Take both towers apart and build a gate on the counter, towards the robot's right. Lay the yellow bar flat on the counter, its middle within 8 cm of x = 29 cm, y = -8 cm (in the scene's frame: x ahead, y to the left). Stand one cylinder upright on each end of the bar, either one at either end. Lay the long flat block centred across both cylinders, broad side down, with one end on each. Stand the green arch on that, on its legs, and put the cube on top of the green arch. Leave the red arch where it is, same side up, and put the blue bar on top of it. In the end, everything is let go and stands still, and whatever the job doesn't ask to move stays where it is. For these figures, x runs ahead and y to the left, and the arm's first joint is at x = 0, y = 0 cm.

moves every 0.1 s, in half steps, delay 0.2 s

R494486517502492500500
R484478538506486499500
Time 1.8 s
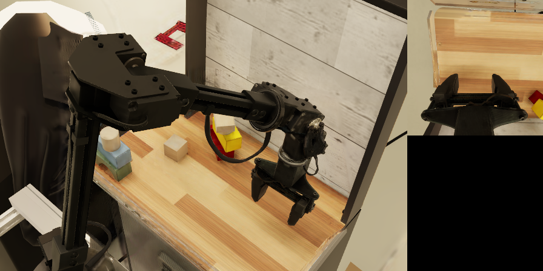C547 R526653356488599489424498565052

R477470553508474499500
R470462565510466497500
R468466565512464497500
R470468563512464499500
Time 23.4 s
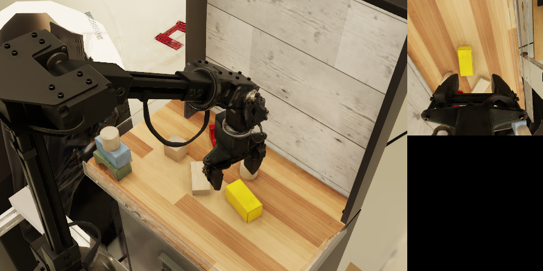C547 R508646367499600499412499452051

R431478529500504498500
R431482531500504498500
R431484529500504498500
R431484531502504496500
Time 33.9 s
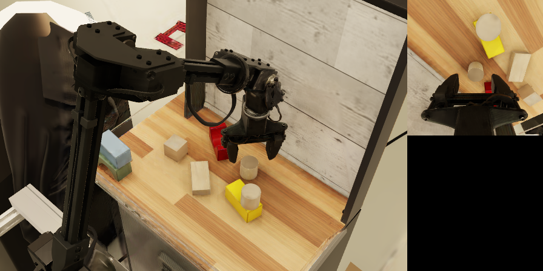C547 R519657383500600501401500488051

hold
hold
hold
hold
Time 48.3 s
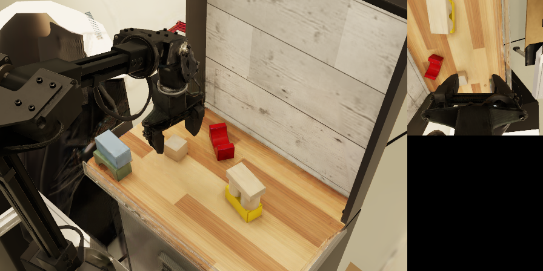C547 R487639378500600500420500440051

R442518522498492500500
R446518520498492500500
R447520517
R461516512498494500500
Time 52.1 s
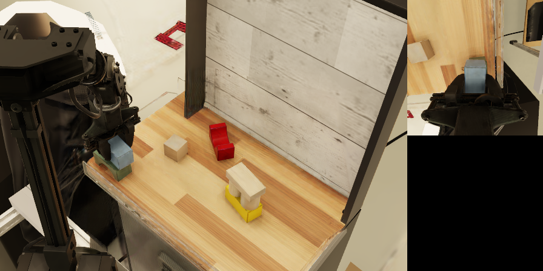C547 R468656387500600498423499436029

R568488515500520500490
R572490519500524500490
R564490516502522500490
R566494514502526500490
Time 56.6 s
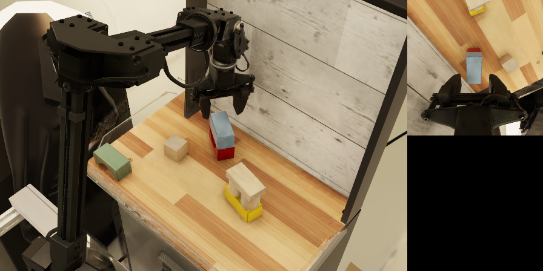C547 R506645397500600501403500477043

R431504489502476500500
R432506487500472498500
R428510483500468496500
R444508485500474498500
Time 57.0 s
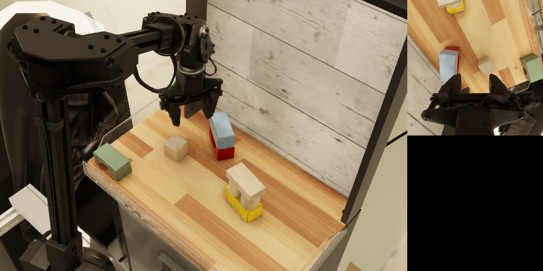C547 R493646394500600500407500463043

R444510487498474500500
R436514484500470498500
R444512485498474498500
R446512485498476498500
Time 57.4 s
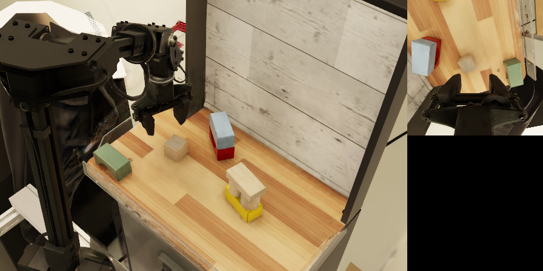C547 R482649391500600501415500448043

R446514485500476498500
R458512486498480498500
R465510489500482498500
R467512491500484500500
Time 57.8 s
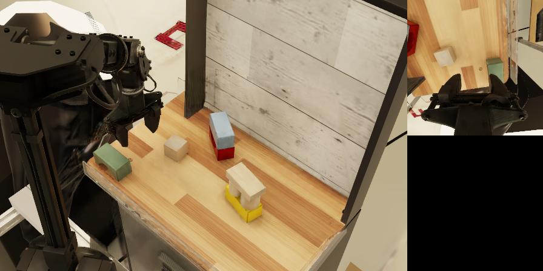C547 R472652389499600500422500438043

R471510489498484500500
R477510490498490498500
R479514490498494498500
R481514490
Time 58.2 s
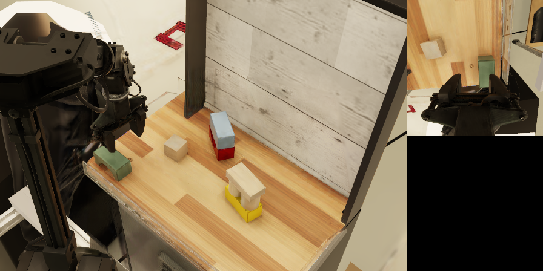C547 R468654388500600501427500432043

R485512491
R489508491
R491510493
R489514493498496498500
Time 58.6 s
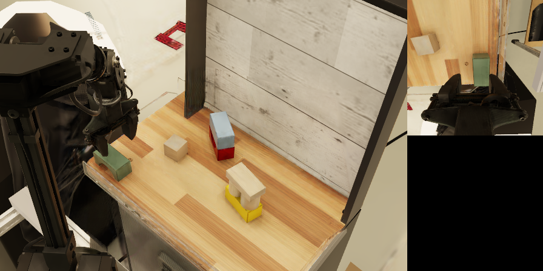C547 R465655388500600501428501431043

R487516491
R491510493
R495506492
R499504494
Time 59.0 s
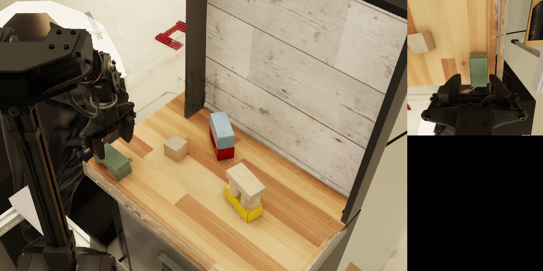C547 R464656388500600501428501430043

R499504494
R497504494
R497504494
R498504496
R498502498
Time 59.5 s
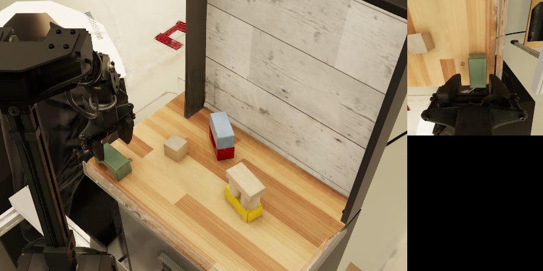C547 R464657387500600501429501430043

hold
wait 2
R498512498498498502500
R496524496498498504500
R496536496
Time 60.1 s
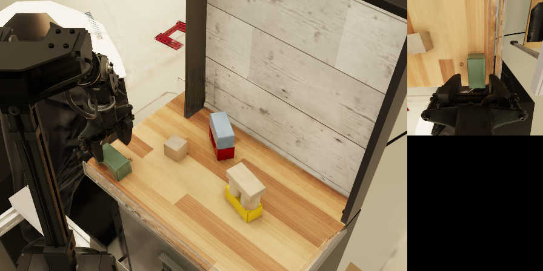C547 R463657387500600500429500430043

R498542496
R500528496496500502460
R498510496496500502460
R498500500500500502470
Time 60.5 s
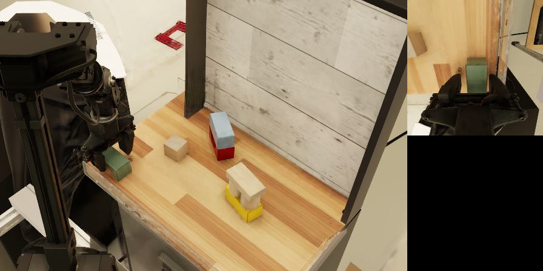C547 R463664387500600499430499429030

R500500502500500502470
R512484497500500500470
R523470494500502500490
R553454483502506500490
R576440476504510500490
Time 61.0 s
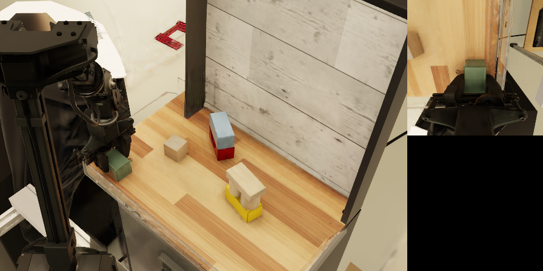C547 R464663385500600498430498428031

R592436475506514499490
R599436480508514499490
R588446479506516499490
R578456478504516498490
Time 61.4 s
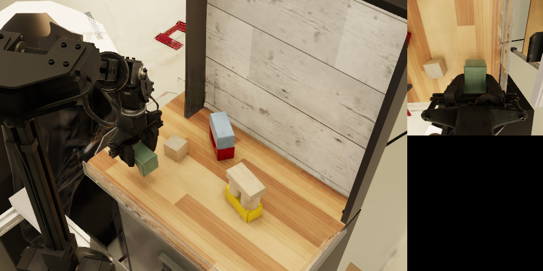C547 R480652379499600498427498431031

R570460481504512498490
R570464481504512498490
R572464481506512497490
R568468479504510498490
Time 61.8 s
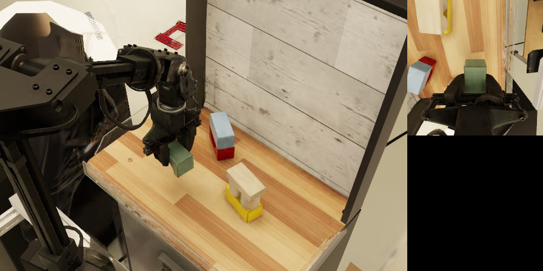C547 R492646375499600498422498437031

R570474477502510500490
R568480477502510500490
R549486485502510500490
R539494484500508500490
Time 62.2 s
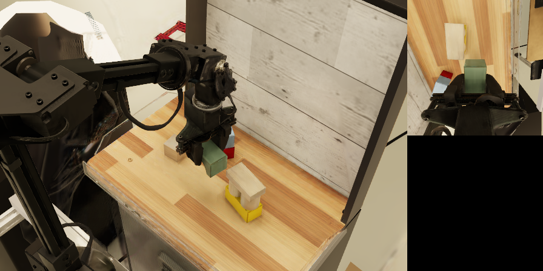C547 R505641370500600499420500441031

R541494486
R535494488
R529498493502504500490
R528502495
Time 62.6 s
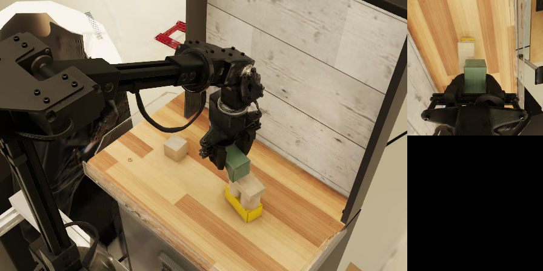C547 R511641368499600499418499443031

R525504493502504498490
R518500496
R514502499
R510506497
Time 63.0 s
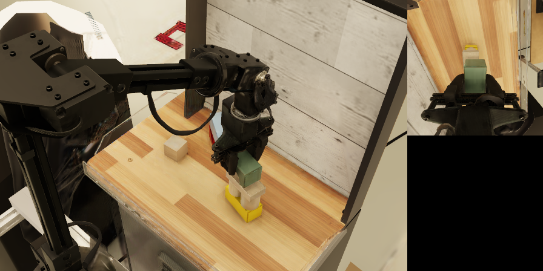C547 R514642366499600499417498444031

R508510495
R506512495500500500490
R504508496
R504504496
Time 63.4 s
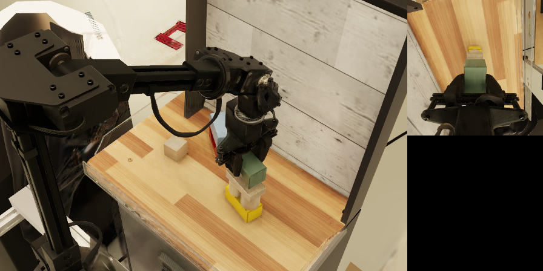C547 R516643367500600500417500444031

R504500498
hold
hold
hold
hold
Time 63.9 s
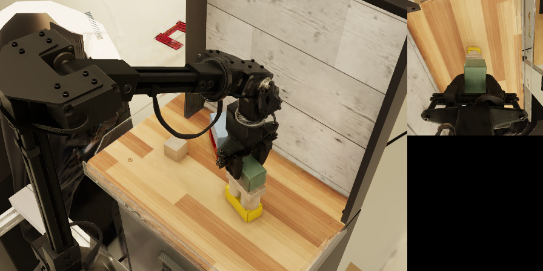C547 R516644366500600499417500444031

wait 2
R502508500
R502516500
R500514498500502502522
R498506498500502502522
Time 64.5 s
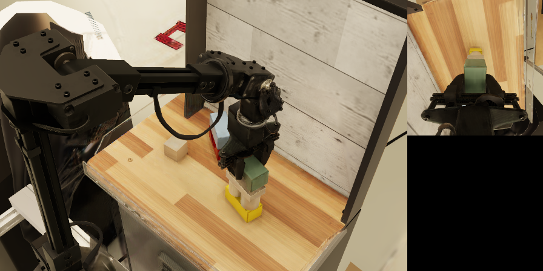C547 R517645366501600500417501444031

R498502500500500502518
hold
R500480502
R500458504502500498500
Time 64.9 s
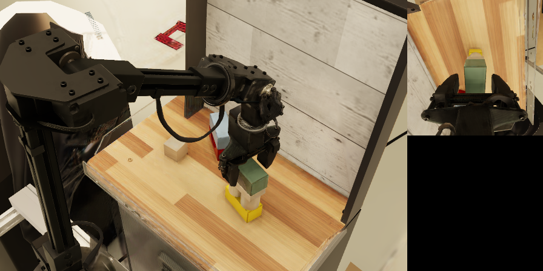C547 R516646366500600500417500444051

R497446508
R494438517
R475464535502496498500
R457490555502490498500
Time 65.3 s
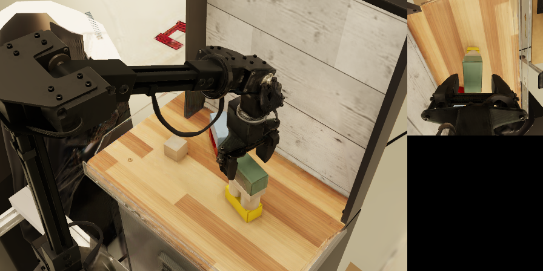C547 R515639366499600499417499445051

R460500546500488500500
R458510542500484500500
R452520545498482498500
R448526543496480498500
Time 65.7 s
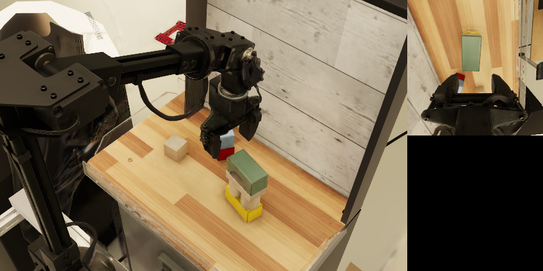C547 R509638374500600500420500439051

R450526547498480498500
R451528551500478498500
R458524544500482498500
R460528540500484500500
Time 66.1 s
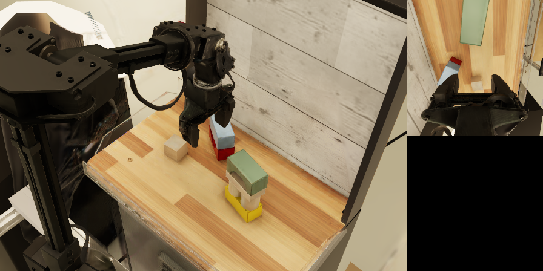C547 R500643384500600501429501430051

R463530536500484500500
R473520527498490498500
R478518524500492498500
R480520524502492498500
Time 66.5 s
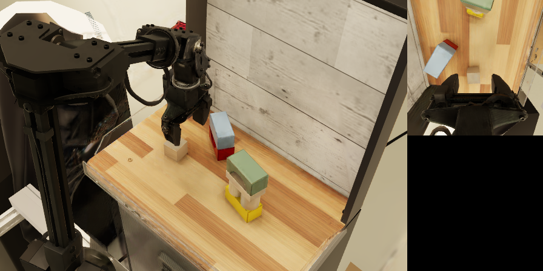C547 R493649389499600499435499424051

R484518520500494498500
R487516511
R491514507500498498500
R490516503
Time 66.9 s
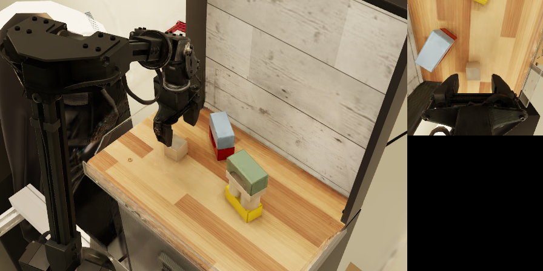C547 R490652392500600500438500422051

R492516503498498500500
R494508503
R496510500
R496512502
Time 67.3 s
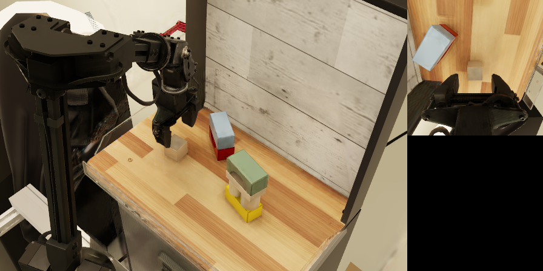C547 R490655393500600500438500421051

R496516500
R496510500
R494504499
R494502501
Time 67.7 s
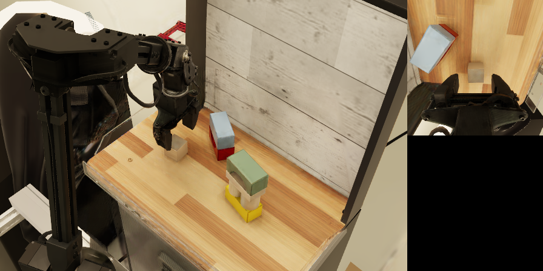C547 R490657393500600500438500421051

R496500500
hold
R496500500
R496502500
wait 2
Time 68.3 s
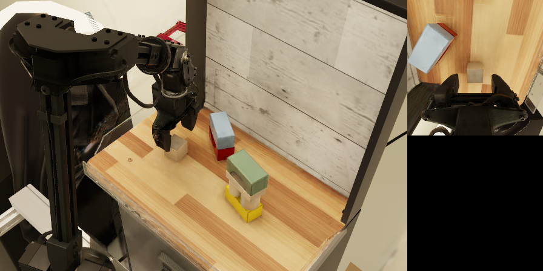C547 R490657393500600500439500421051

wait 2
R498514500
R498526500498498500500
R498538498
R498546498
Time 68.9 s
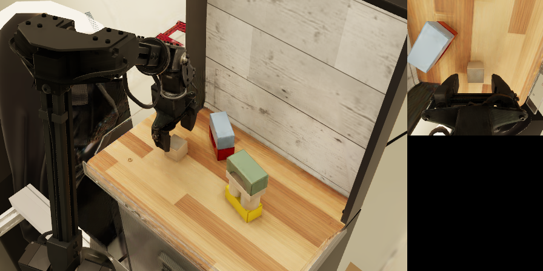C547 R489659394500600500439500421051

R498532496498498500460
R498514496498498500460
R500500500500500500463
R502500500500500500472
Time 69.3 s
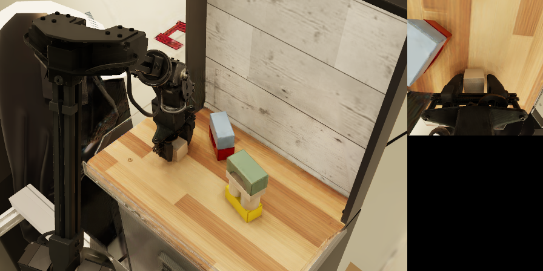C547 R489665394500600499439499421028

R504476502502502500472
R510454503504502500472
R523424492504508500490
R532406479504514498490
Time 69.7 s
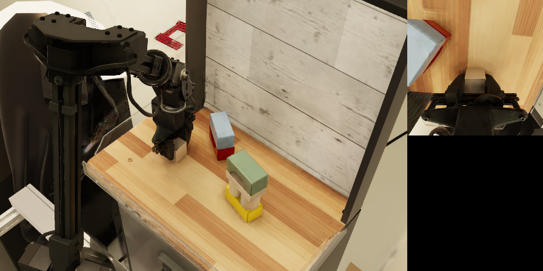C547 R489663393499600498439498421028

R553404465506524497490
R564408455508528497490
R571420447506528497490
R573430442506526497490
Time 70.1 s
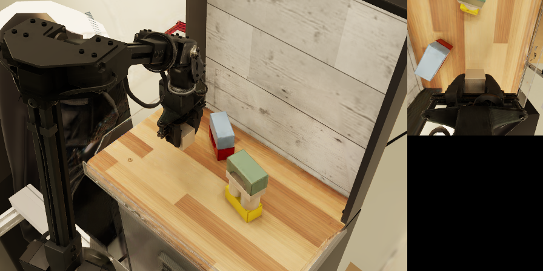C547 R495647385498600497430497429028

R567446445504522498490
R559460452504520498490
R539474470504512498490
R533480473504508498490
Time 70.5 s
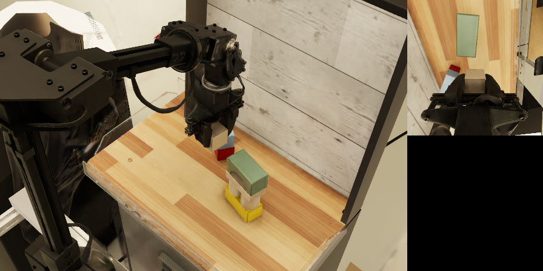C547 R507637375498600498420498440028

R531484473502506498490
R528484477502508498490
R524492483502506498490
R525496485
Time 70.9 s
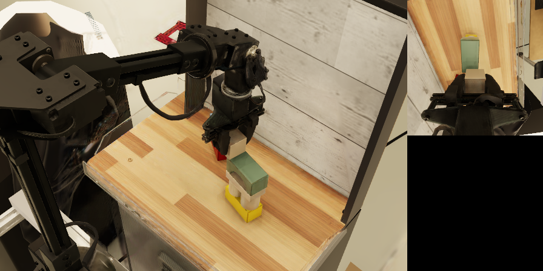C547 R512635370499600499417498444028

R525498487502504498490
R519498490
R513502493
R510506495
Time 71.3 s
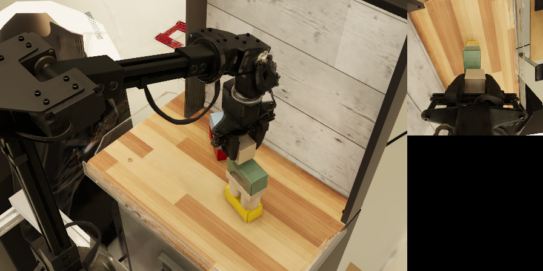C547 R514635368499600499416499446028

R505510491
R505510491500500500490
R505510489
R503504494
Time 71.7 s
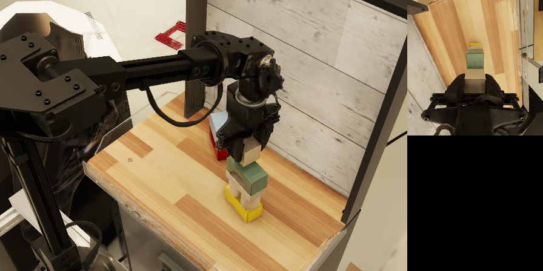C547 R515636367500600500416500446028

R504502496
R504500498
R504500498
R504500498
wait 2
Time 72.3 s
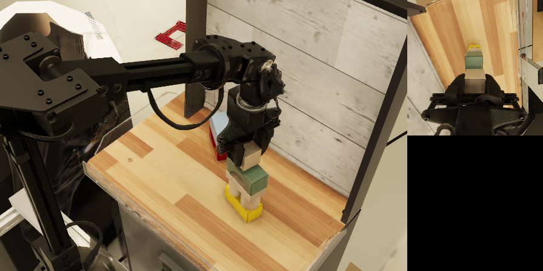C547 R516637367500600500416500446028

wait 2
R502508500
R502516498498500502490
R500514498498500502524
R498508498498500502524
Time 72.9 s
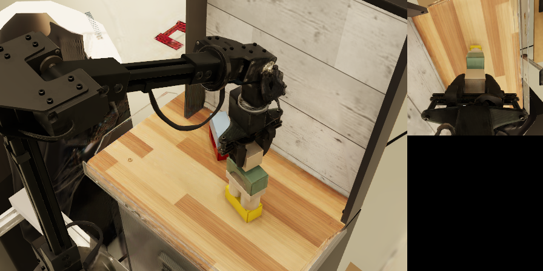C547 R516638366500600500416500446028

R500502498500500500519
hold
R500484500
R500468502502500498500
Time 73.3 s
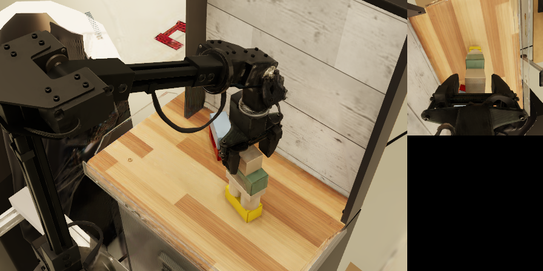C547 R517639366500600500416500446051

R500452502
R502440504
R502440504
R502442504
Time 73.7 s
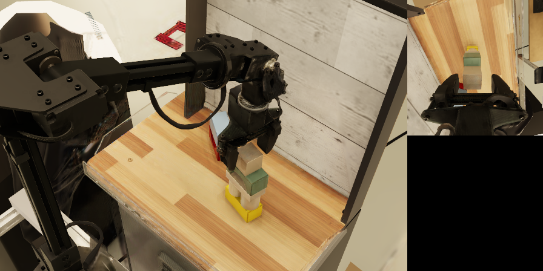C547 R516633366498600499416498446051

R502456502
R502466502
R500480502
R502488502
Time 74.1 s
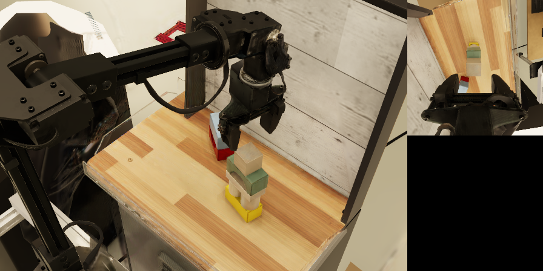C547 R516625366499600499416498446051

R500492500
R500492500
R500494502
R500492500
R502494500
R500496502
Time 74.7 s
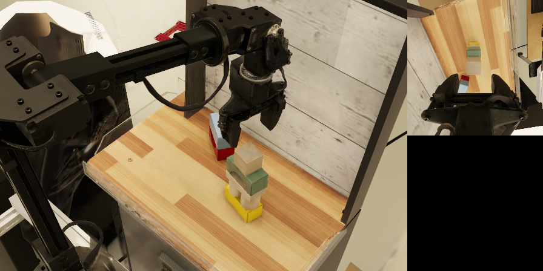C547 R516624366499600500416499445051

hold
hold
hold
hold
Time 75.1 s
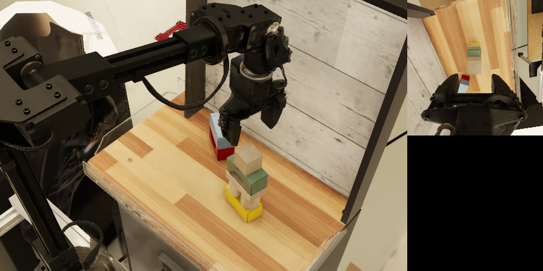C547 R516624366500600500416500445051

hold
hold
hold
hold
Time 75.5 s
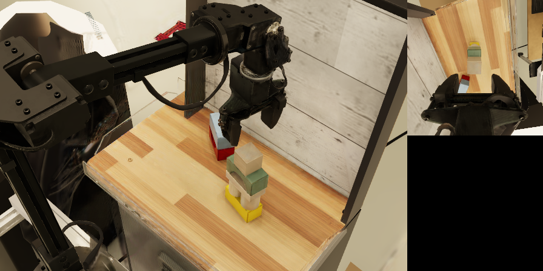C547 R516624366500600500416500445051

hold
hold
hold
hold
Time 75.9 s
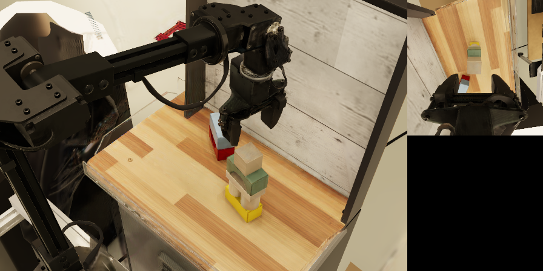C547 R516624366500600500416500445051

hold
hold
hold
hold
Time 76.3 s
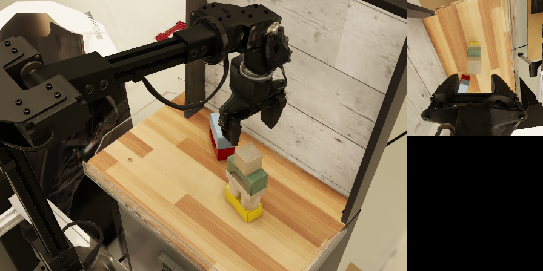C547 R516624366500600500416500445051

done
